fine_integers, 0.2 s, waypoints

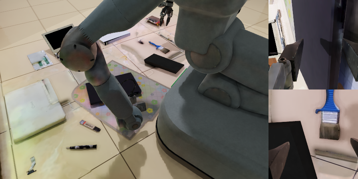R 389 -475 190, -1 31 -95, -12 -94 -30, 77. L 316 150 42, 73 -50 -46, -37 26 -89, 47. Camera -158 628 775, 41 -56 -72, -81 -59 0
38904,-47526,18994,-28248,1752,371,7745,31634,15034,4194,-10834,20639,-12604,4685

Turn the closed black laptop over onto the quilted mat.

38913,-47516,18998,-28253,1750,375,7828,29098,15935,3631,-10947,20868,-12533,4580
